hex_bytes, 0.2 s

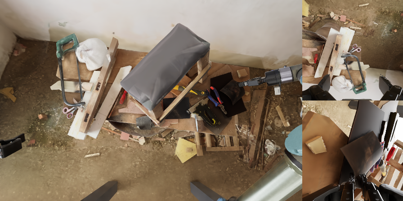R 486 923 345, -84 54 -4, -47 -77 -43, 14. L -437 560 40, 1 90 44, -100 1 1, 87. Camera 977, 0 96 27, 100 0 0

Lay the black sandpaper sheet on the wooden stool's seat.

7D48627BB800800800FFF800800800800800800018
